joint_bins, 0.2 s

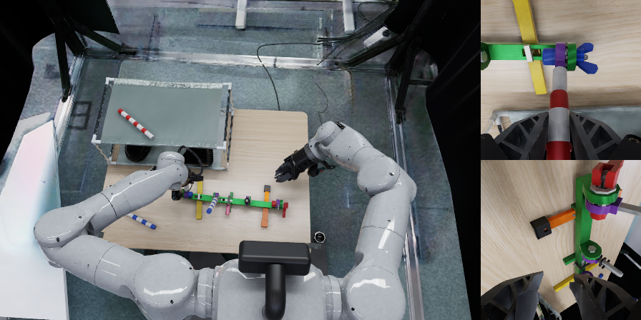R joints -7 -70 -51 -52 -88 -6 -64, 422 -53 107, -29 65 -70, -85 15 50, 31. L joints 21 -20 7 -111 58 -35 -48, 389 268 123, 27 -1 -96, 6 100 1, 16. Camera -23 53 1304, 38 2 -92, 5 -100 0

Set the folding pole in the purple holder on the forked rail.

128 128 128 128 128 128 128 103 128 128 128 128 127 129 127 99
